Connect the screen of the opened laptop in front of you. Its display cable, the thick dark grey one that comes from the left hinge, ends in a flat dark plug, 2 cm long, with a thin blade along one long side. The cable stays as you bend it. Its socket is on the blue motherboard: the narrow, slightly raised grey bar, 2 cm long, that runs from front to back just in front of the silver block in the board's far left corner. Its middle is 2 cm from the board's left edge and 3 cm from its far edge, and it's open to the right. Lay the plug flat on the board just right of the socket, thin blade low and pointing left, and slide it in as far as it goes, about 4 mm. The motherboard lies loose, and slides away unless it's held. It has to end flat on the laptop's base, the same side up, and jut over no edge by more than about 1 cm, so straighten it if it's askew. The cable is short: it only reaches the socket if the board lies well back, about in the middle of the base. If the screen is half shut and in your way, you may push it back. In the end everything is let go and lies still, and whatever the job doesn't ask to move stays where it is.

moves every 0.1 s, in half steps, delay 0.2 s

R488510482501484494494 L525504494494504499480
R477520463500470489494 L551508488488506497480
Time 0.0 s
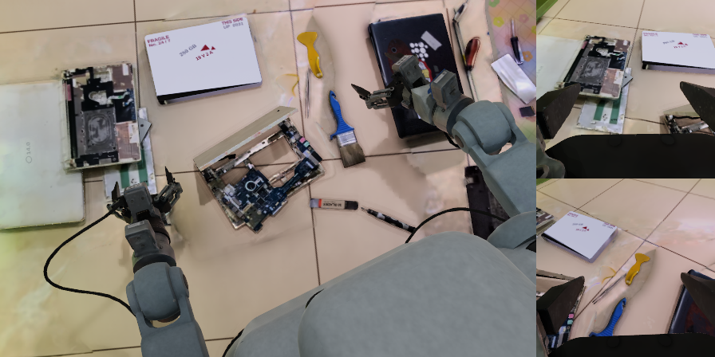C580 R554784358443558558573502569101e638719235 L435782300475557578595500531101e484731156

R475528454499464487489 L567506488488508497466
R475530454499464487492 L567506488488508497476e472488483
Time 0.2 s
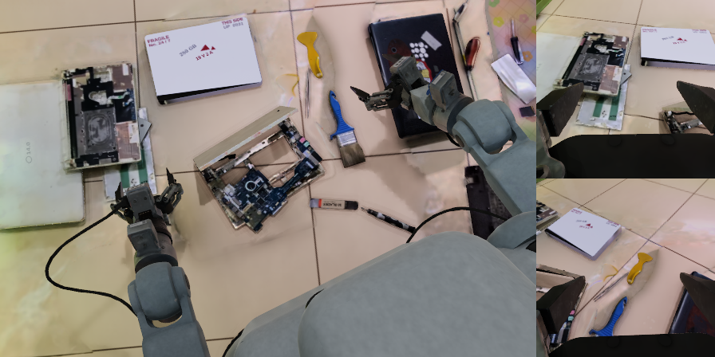C580 R552784356441559555568500574098e640717237 L438783298476560577596501529091e484731156

R474526455499464487489 L567508486488508497466e464488484
R472526455499464487493 L567508486488510497476
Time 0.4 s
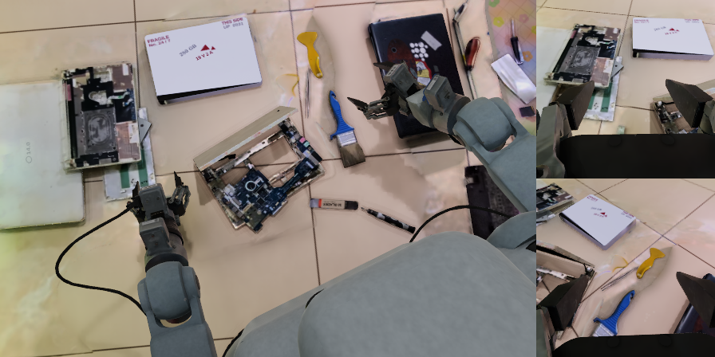C580 R550787351437562547557496582092e643715241 L445784297478563574596501527071e484730155

R472526455499464487490 L567510493489508495466
R473526453499464488493 L560512498488508497477
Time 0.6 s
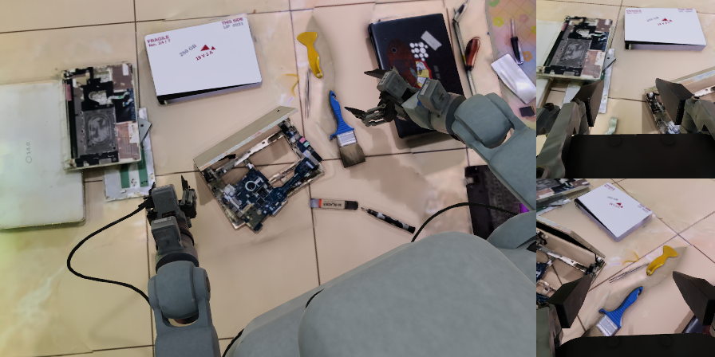C580 R547790346435565538546494589086e646712246 L451785295481567572597502524051e481729153

R474526455499464488489 L558518508488508497478e384498525
R476526456499464487492 L552522517489510500488
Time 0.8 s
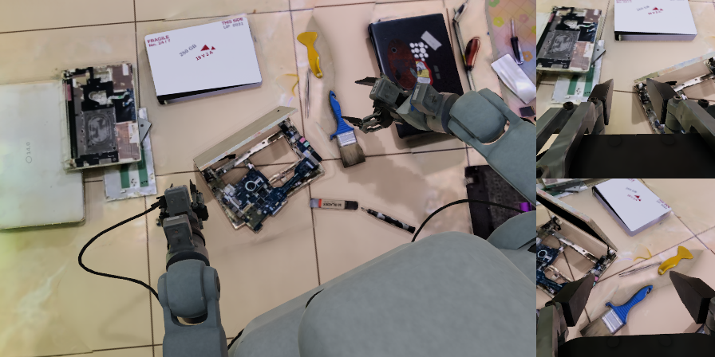C580 R544793341433568530534492594080e647711251 L457787294484571569598501522031e478729154

R474526455499464487489 L552530526489510500488
R474526455499464487493 L550536529488510497493e408510577
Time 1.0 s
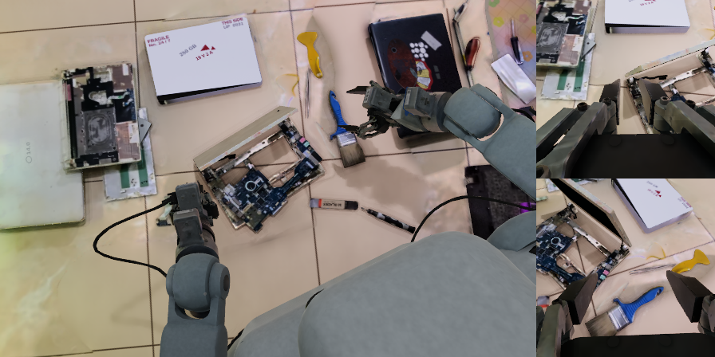C580 R541795337433571521521491597074e648710256 L462789295486574566598501520018e467729157

R474524455499464487490 L544538533487510499488e418510584
R476524456499464487493 L539536535488508501491
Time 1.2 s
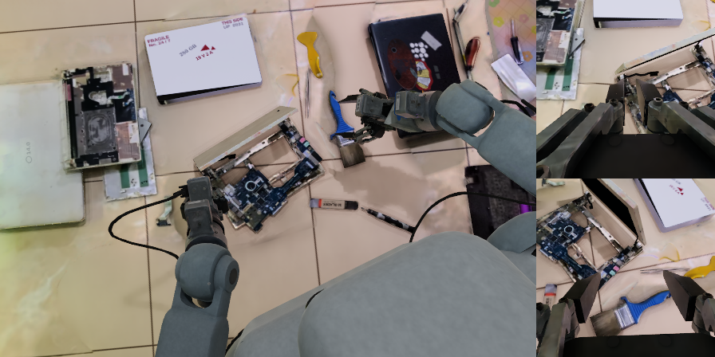C580 R539798332435575512507490599068e647709262 L468792298489577563599500517011e458730163

R474524455499462487489 L526522520494506499500
R476524456499464487492 L508508506e464492527
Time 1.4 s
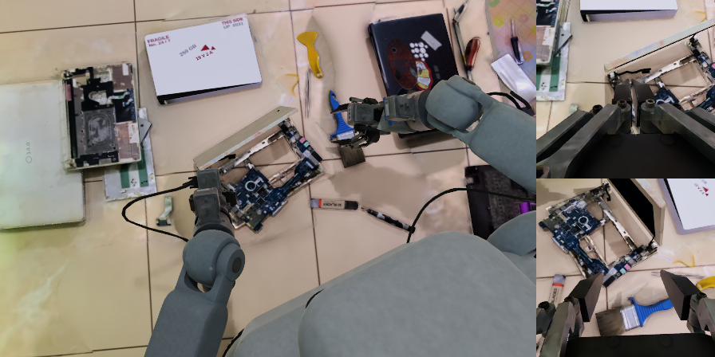C580 R537800329437577506497490599064e646710265 L471795300491579561599500515003e451730169

R475524458500464489489 Le456484520
R472526455499464488493
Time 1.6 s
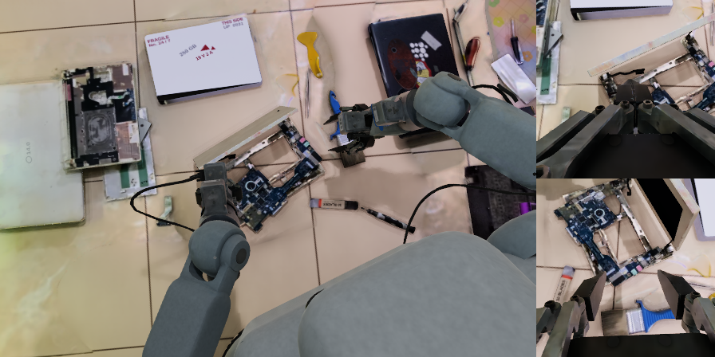C580 R534803323442581496480491597056e643711271 L474798303493581559599500513000e448731175

R474528460499464487490
R474528464499464487493 Le468488518
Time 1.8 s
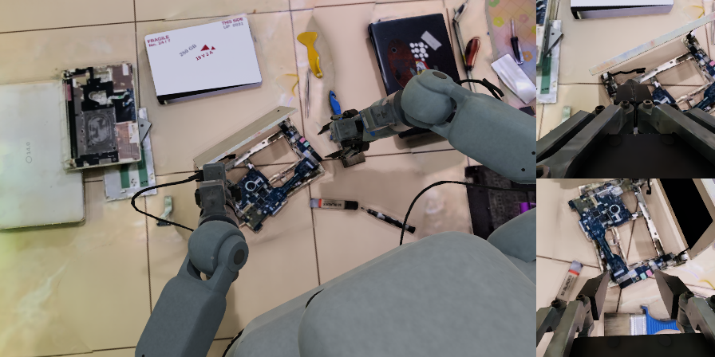C580 R531806318446584489467491594050e640713275 L474798303492581559599500512000e444730177

R473542468499468488493 Le455482526
R469552471500472491500
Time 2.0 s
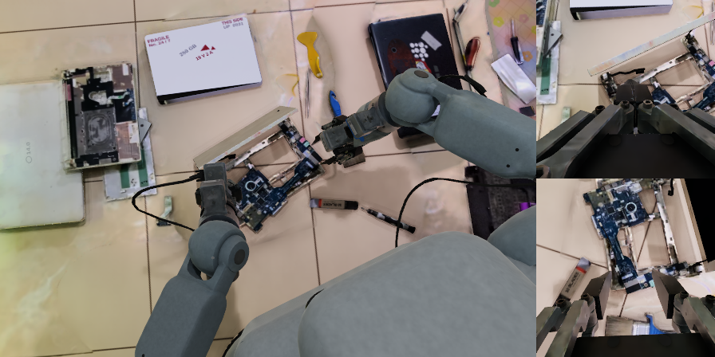C580 R528809314452586482454493589044e636715279 L474798302493581559599500512000e443730177

R477550474500478491500
R483542484499482493500 Le460482526
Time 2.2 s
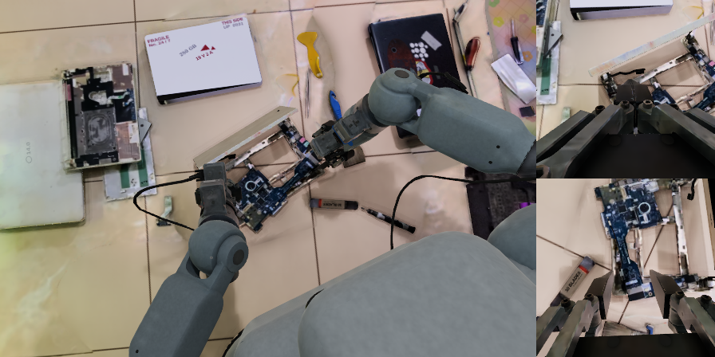C580 R525813311458588477444495583040e631718283 L474798303492580559599500512000e440728179

R487536490499486493500 Le451476531
R492530494499490493500 L495500502
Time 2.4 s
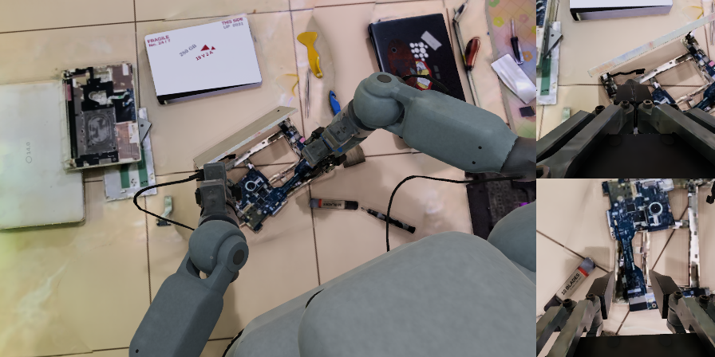C580 R523818309462589474438496578039e626721285 L475798303493581559599500512000e439728180

R493524492500492496500
R495520496499492497500 Le467482525
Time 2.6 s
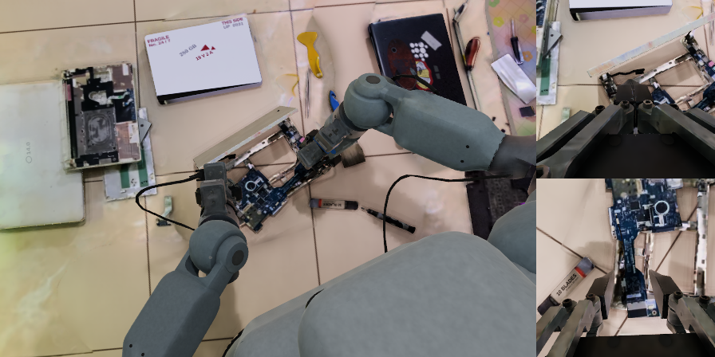C580 R521821308465590472435498576039e622723286 L474798303493580559599500512000e435726182

R496518494499494497500 Le460478530
R496516498500494496500 L494498499
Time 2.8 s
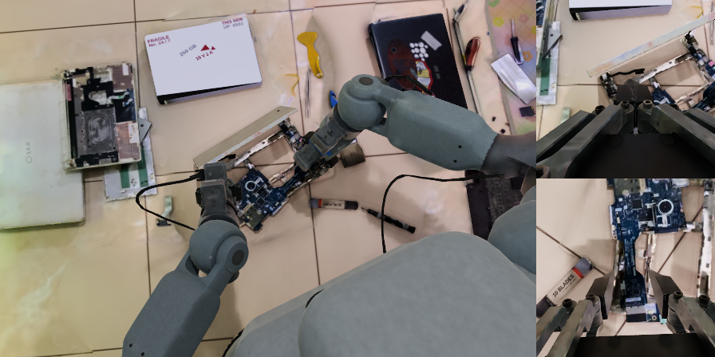C580 R520824307467590472432498574039e620724287 L475798303493581559599500512000e434726183

R495514496499494497500
R495512496499494497500
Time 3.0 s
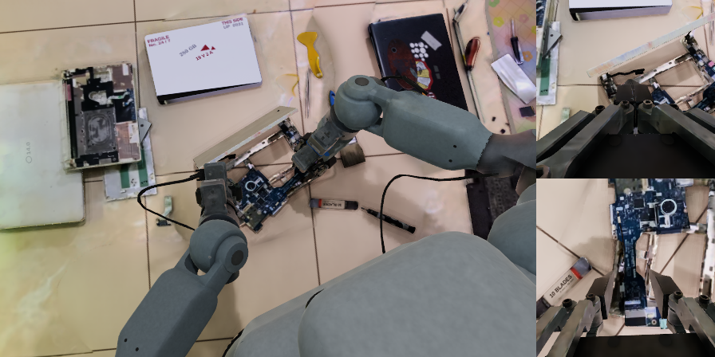C580 R520825307468590471431499572039e618725288 L474798303493580559599500512000e431724185

R500514496 Le471482526
R499508497 Le474484523
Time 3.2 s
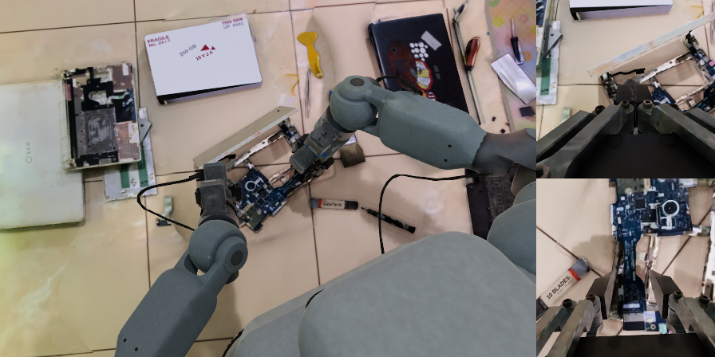C580 R519827307469590470430499571039e616725288 L474798303493581559599500512000e431724185

hold
hold
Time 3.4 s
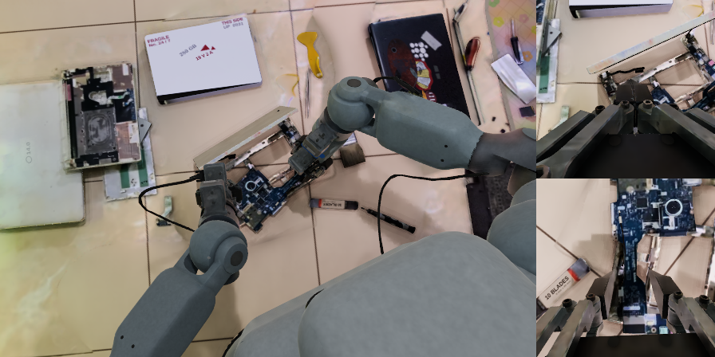C580 R519828306470590470429500570039e615726288 L474798302493581558599500513000e429723186

hold
hold
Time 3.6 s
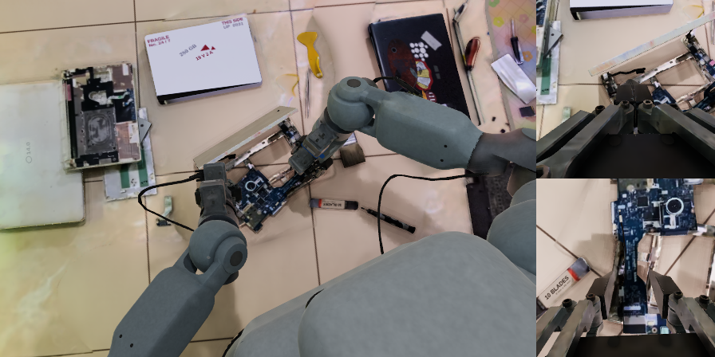C580 R519828306470590470429500570039e615726288 L474798303493581559599501512000e428722187

hold
hold
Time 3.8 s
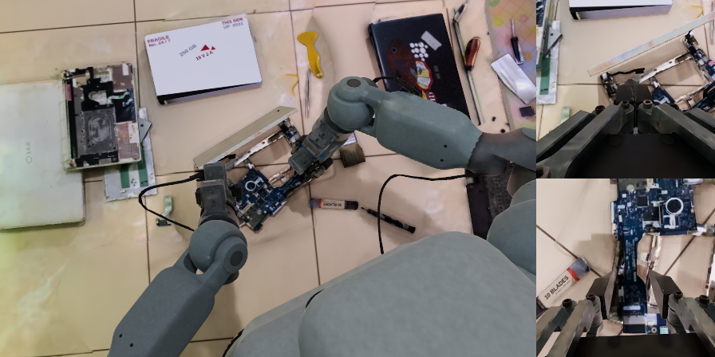C580 R519828306470591470429500570039e615726288 L474798303493581559599500512000e428722187

hold
hold
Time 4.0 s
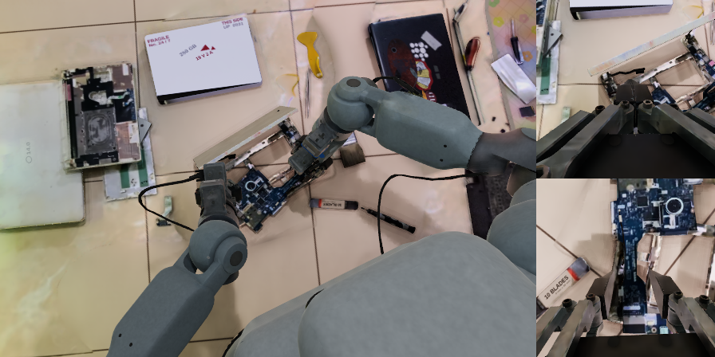C580 R519828306470591470429500570039e615726288 L474798303493581559599500512000e428722187

hold
R500514500 L498500504
R499524497 L496500505
R498524499 L496500505
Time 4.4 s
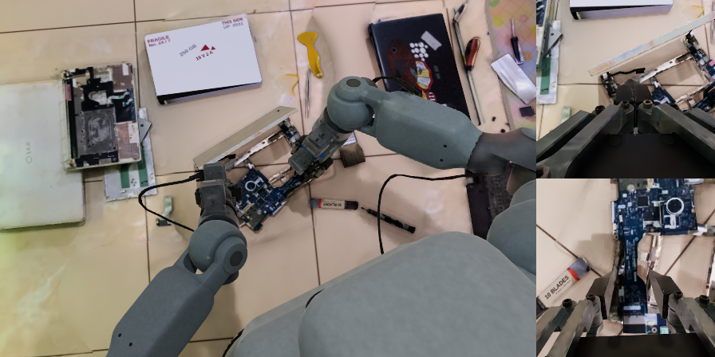C580 R519828306471591469429500570039e615726288 L474798303493581559599500512000e427722188

R497520503502500501494 L496500505e486490518
R497518503502500501494 L496500505e482488520
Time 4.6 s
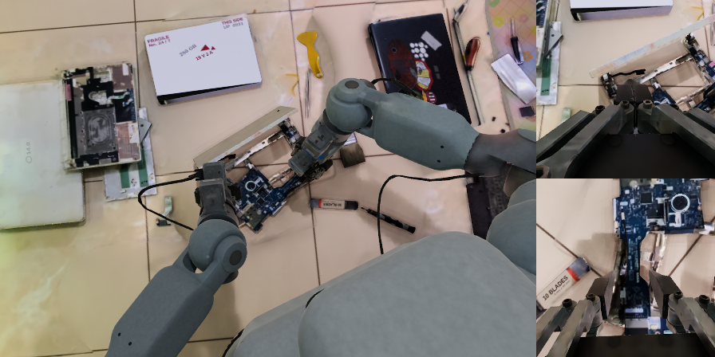C580 R519831306471591469428501570039e614727288 L474797303493581559599500512000e427721188

R495516502 L493500506
R496516505 L497502503
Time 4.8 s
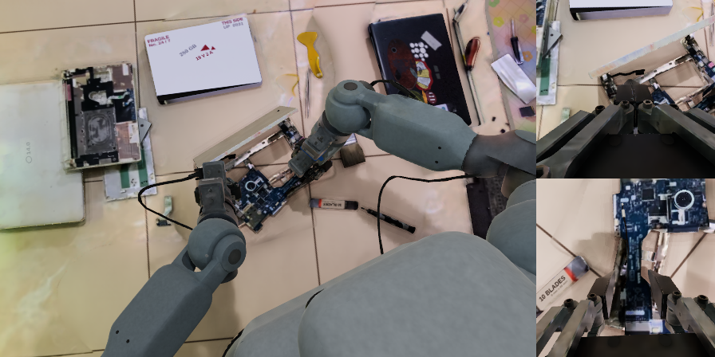C580 R519832305472591469428501569038e613727288 L474797303493581559599500512000e426721189

R496510505 L497502503
R494508504 L494502504e486490516
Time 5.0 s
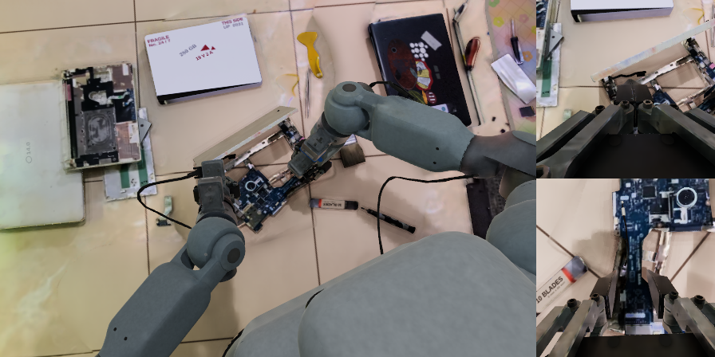C580 R519834305472591469428501569034e612728288 L473797304493580559599500512000e425720190

R492510503 L493500506e485488519
R495506502501500503466 L491500505
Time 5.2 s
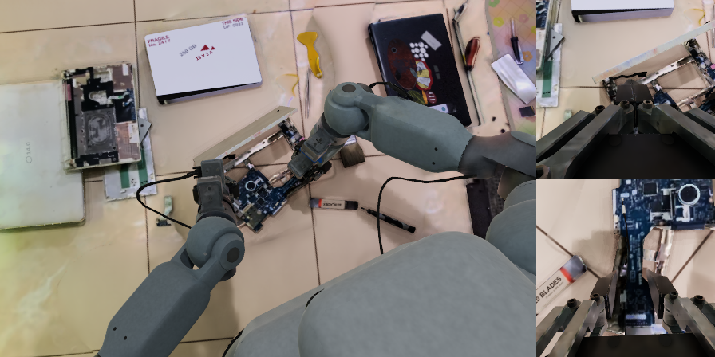C580 R519835305472591469428501569034e612728288 L473797304493581559599500512000e424720191

R497502503502500501466
R496500505502502501478
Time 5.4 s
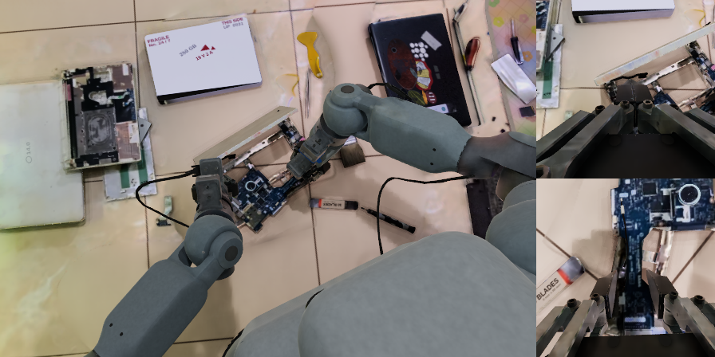C580 R518836305471591469428501569028e611728288 L472797305493581559599500512000e423718192

R498502504502502501483
R498502504502502501483
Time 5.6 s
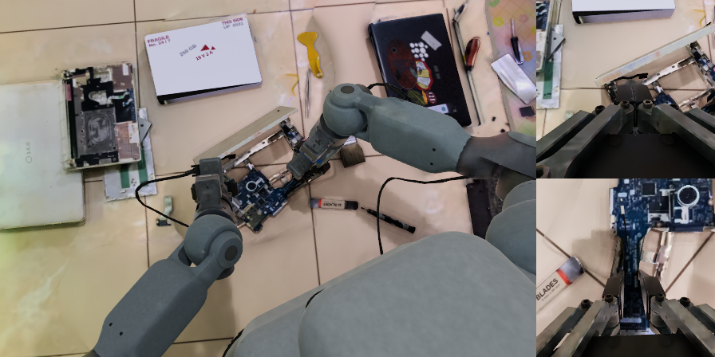C580 R518836305471591469427501569018e611728288 L472797305493581559599500512000e423718193

R498500505502502501483
R498500504
R498500504
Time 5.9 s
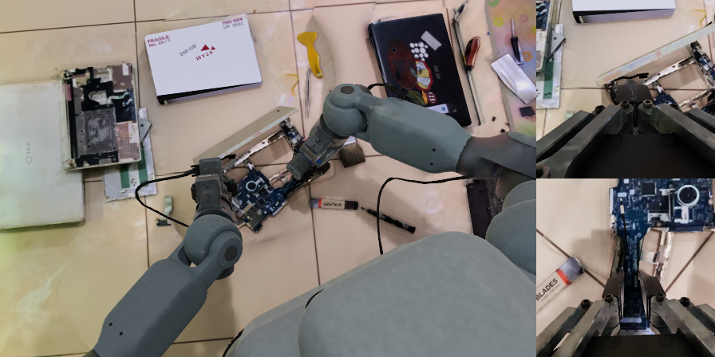C580 R518836305471591469428501569018e611728288 L472797305493581559599500512000e423718193

hold
hold
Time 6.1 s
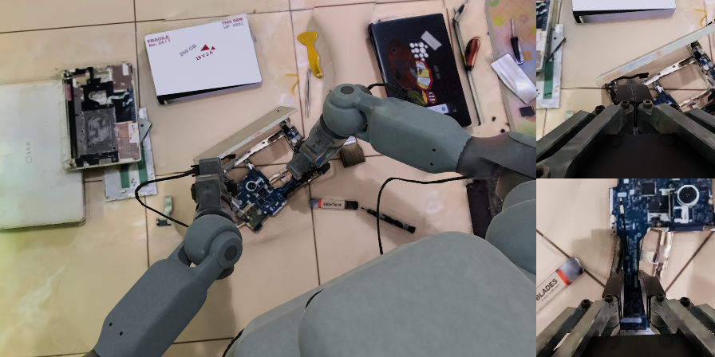C580 R518836305471591469428501569018e611728288 L472797305493581559599500512000e423718193

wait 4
L497494507496492498500
L493490515493484497500
L490484526492478494500
L488486527488474492500e517520545
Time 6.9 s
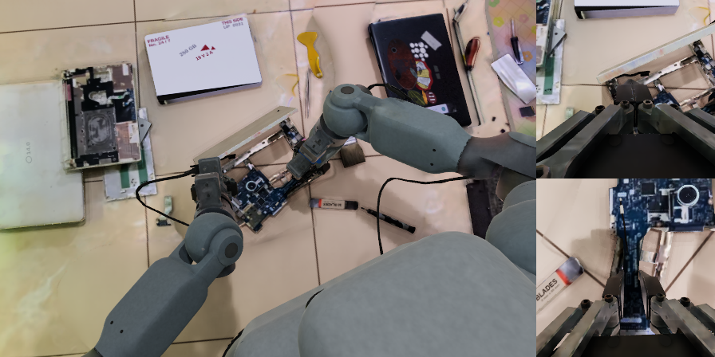C580 R518836305471591469428501569018e611728288 L472797305491582556599500516000e424720194

L482486536488472492500e516518558
L477482547490472493500
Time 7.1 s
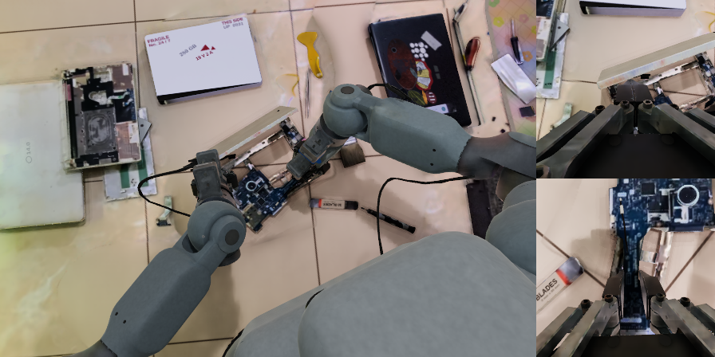C580 R518836305471591469428501569018e611728288 L471797306489585551597498525000e426722197

L473484551490470493500
L469486554490470493500
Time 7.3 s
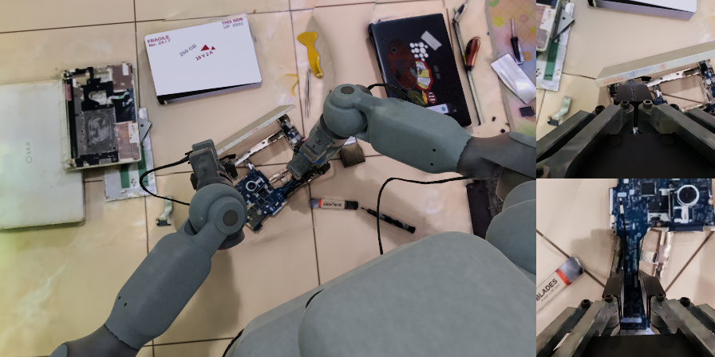C580 R518836305471591469428501569018e611728288 L470796309487588545594496534000e428724203

L465490559488470492500e513500578
L462494560487470494500e506490584
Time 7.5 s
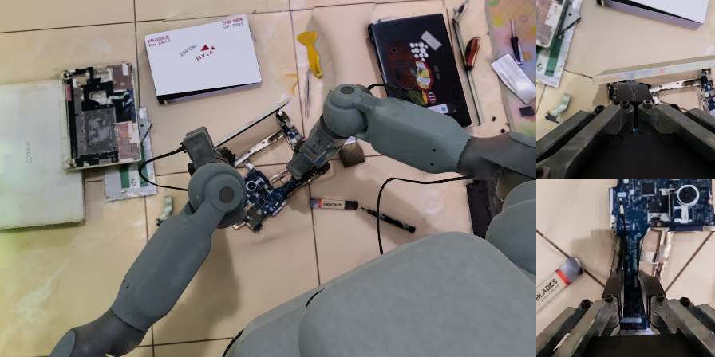C580 R518836305471591469428501569018e611728288 L468795313485591540590495544000e431726209

L459498563488472497500
L463506558487472494500
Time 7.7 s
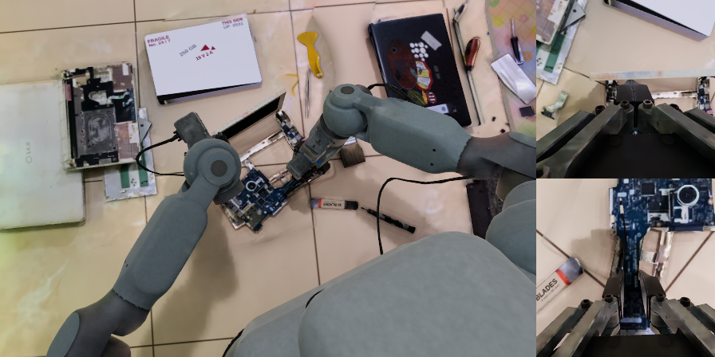C580 R518836305471591469428501569018e611728288 L466794319484593533584495554000e433727216

L462510555486470492500
L463514553486468492500e512476580
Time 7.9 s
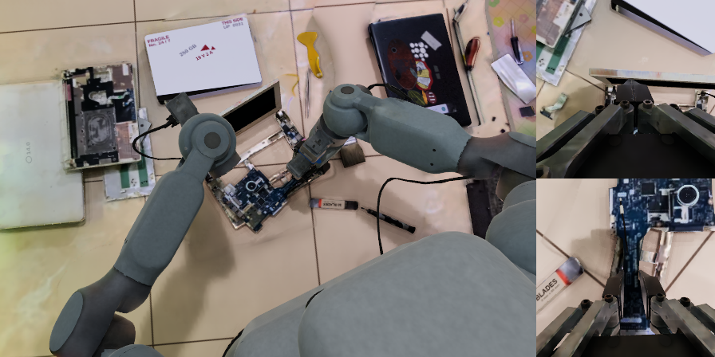C580 R518836305471591469428501569018e611728288 L464794323483594529580496560000e434726223

L464520550485468493500e508468580
L463522547486472496500
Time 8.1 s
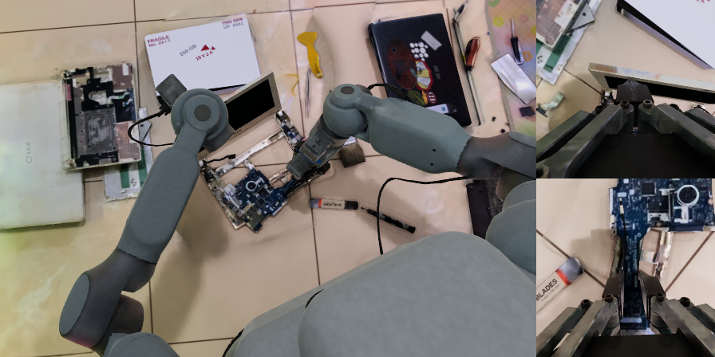C580 R518836305471591469428501569018e611728288 L460796330485597520571497570000e438725232

L472524538485472493500
L476526533486470492500
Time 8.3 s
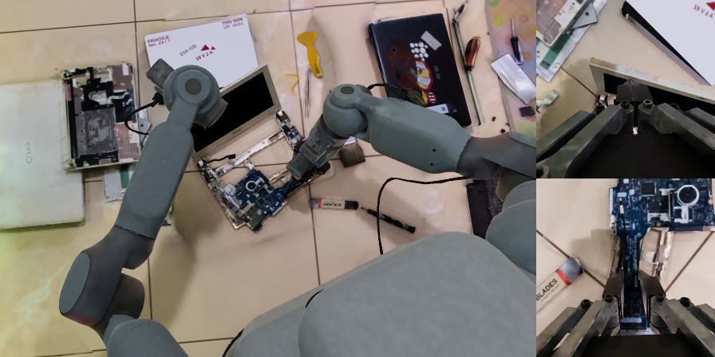C580 R518836305471591469428501569018e611728288 L458797334485598515565498576000e438723238

L480522526485470493500e514458567
L485518519484470493500e509450568
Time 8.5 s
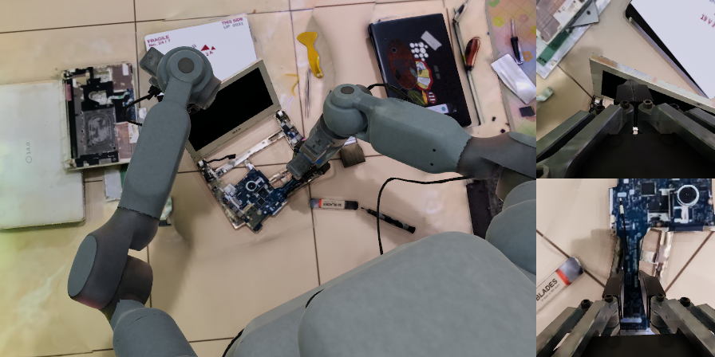C580 R518836305471591469428501569018e611728288 L456800338487599508555501583000e442720247

L479510517485472495500
L487510509485470493500
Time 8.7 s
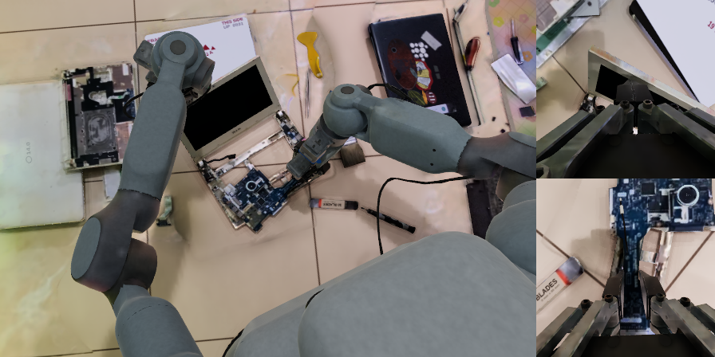C580 R518836305471591469428501569018e611728288 L455803341490600501546503589000e444716253

L502496490484470493500
L515482476484470491500e495474520
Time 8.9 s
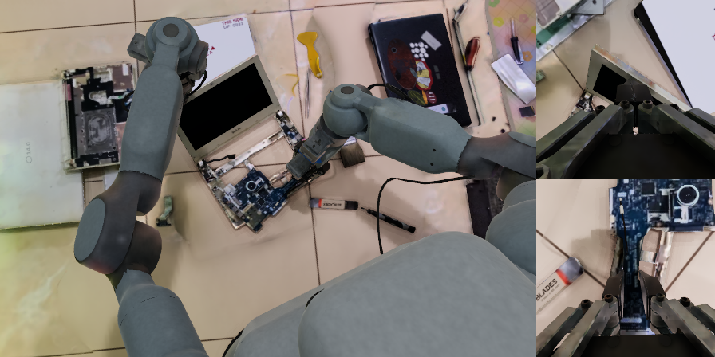C580 R518836305471591469428501569018e611728288 L454804343493600495537507593000e447713259

L538494469488474492514e488488503
L540510459490480498510
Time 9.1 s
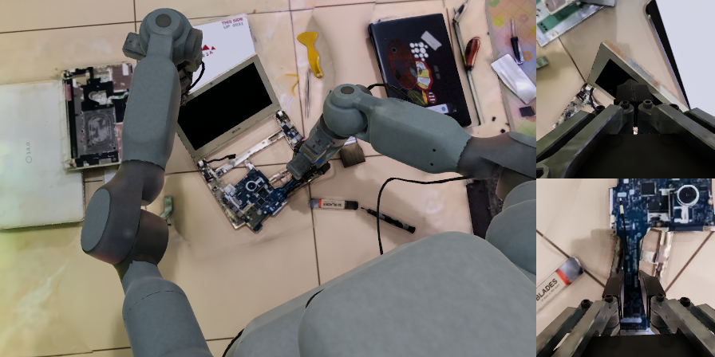C580 R518836305471591469428501569018e611728288 L455803341497599489526512596000e448711262

L553520456490484493508
L552524458490484493509
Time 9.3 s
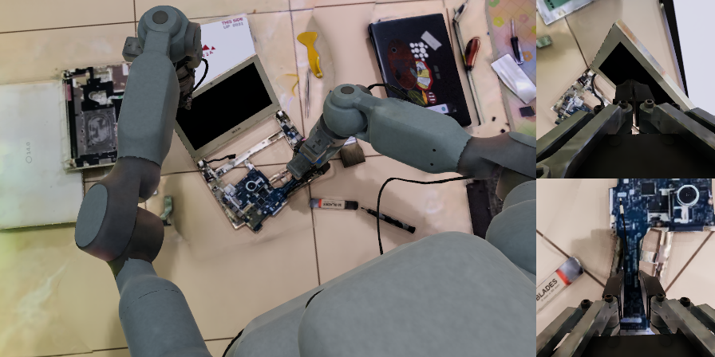C580 R518836305471591469428501569018e611728288 L457802339500599486519514597002e447709263

L544524461491484496508
L543526462491488496505
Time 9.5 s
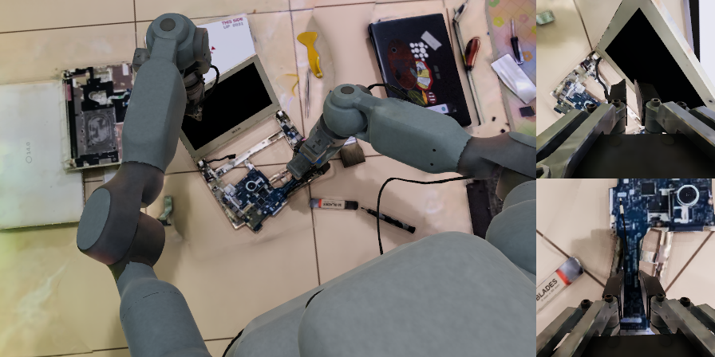C580 R518836305471591469428501569018e611728288 L464805333504598481511518598011e447711261

L533520471495492498500
L530516478495492496505e495498498
